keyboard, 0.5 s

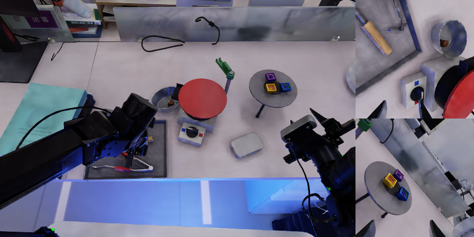R 309 516 306, -9 18 98, 62 -76 20, 49. L -81 582 304, 17 84 52, 26 -55 80, 29. Camera 722, 0 86 51, 100 0 0

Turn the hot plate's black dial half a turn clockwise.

L> d33 f17 w9
